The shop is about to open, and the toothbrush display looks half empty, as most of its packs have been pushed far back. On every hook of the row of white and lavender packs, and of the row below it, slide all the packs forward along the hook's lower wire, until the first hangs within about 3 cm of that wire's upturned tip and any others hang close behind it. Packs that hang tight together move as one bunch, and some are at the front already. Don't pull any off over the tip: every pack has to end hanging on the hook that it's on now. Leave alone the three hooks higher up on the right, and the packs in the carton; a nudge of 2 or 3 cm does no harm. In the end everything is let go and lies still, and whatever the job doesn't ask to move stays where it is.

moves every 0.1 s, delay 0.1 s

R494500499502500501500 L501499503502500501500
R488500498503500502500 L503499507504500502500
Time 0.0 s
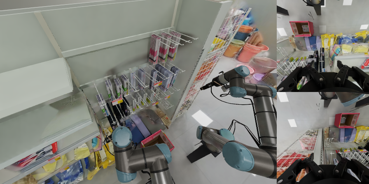C548 R642676419476588541414500449087 L465679317475589538413497450087

R482499497505500503500 L504498510505500503500
R478499497506500504500 L505498512507500503500
R476499497507500504500 L506498513507500504500
R476499497507500504500 L506497513508500504500
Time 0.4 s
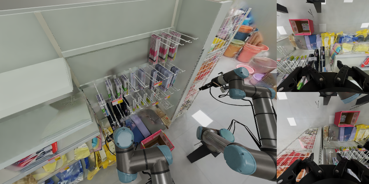C548 R638675419474586544414500450087 L466679319473587542413497450087

R475499496507500504500 L506497513508500504500
R475499496507500504500 L506497513508500504500
R475499496507500504500 L506497514508500504500
R475499496507500504500 L506497514507500504500
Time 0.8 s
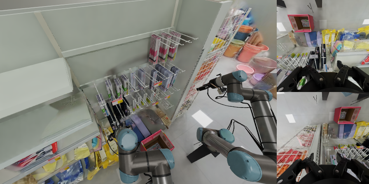C548 R632675418472582549414500450087 L468679323470583547413497450087

R475499496508500505500 L506497514507500504500
R475499496508500505500 L506497514507500504500
R475499496508500505500 L506498514508500504500
R475498496507500504500 L506498514508500504500
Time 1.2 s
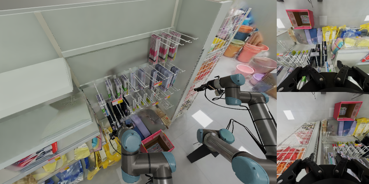C548 R626675417469578554414500450087 L469678326468579552413497450087

R475498496507500504500 L506498513508500504500
R476498496507500504500 L506497513508500504500
R476499496507500504500 L507497513508500504500
R475499496507500504500 L507497513508500504500
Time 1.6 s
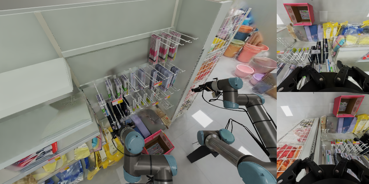C548 R620675416466573559414500450087 L471677329465574557414498450087

R475499496507500504500 L507497514508500504500
R475499496507500504500 L506497514508500504500
R475499496507500504500 L506497514508500504500
R475499496507500504500 L506497514508500504500
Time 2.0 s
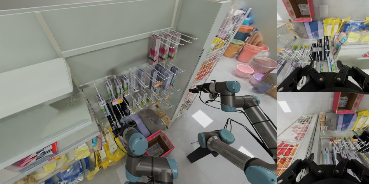C548 R614674415464569563414500450087 L472677332462569562414498450087

R475499496507500505500 L506497513507500504500
R476499496507500505500 L506497513507500504500
R476499496507500505500 L506497513507500504500
R476500496507500504500 L506497513508500504500
